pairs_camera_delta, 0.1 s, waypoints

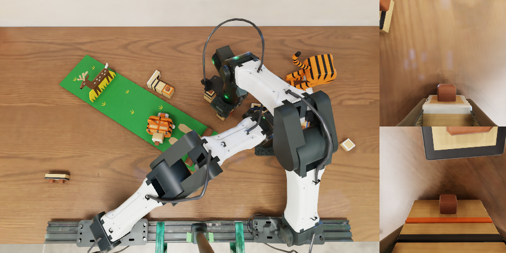R 127 -63 814, 1 35 94, 68 -68 25, 63. L 275 69 788, 49 35 80, -14 94 -33, 31. Camera 784, 0 -33 -95

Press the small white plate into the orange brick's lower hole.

R: position x=-5 y=-25 z=-32 rotation rx=+1.6 ry=-0.9 rz=+0.5 grip=-41 | L: position x=+0 y=-4 z=-10 rotation rx=+0.1 ry=-0.5 rz=-0.2 grip=-31
